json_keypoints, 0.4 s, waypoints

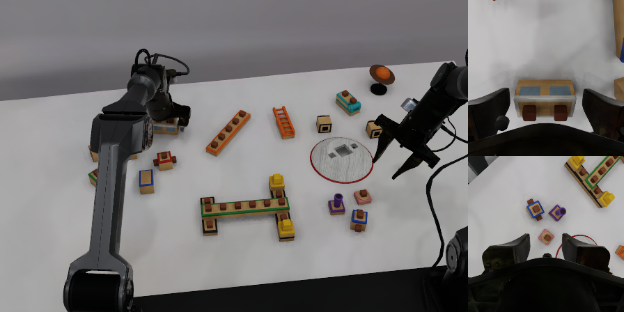R 279 -250 149, -4 40 -92, 70 66 25, 44. L 579 208 27, 32 -7 -94, 22 98 0, 85. Camera -489 151 1047, 68 -7 -73, -11 -99 0
{"right": {"points": [284.3, -297.1, 258.6, 256.7, -270.7, 140.5, 301.5, -228.6, 156.5]}, "left": {"points": [539.7, 215.9, 140.6, 589.9, 258.6, 27.6, 567.2, 156.5, 27.2]}}

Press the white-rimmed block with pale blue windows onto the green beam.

{"right": {"points": [283.8, -297.6, 258.3, 256.5, -270.6, 140.3, 301.7, -228.6, 156.7]}, "left": {"points": [541.9, 214.4, 134.0, 593.4, 258.6, 21.8, 571.5, 155.6, 20.7]}}
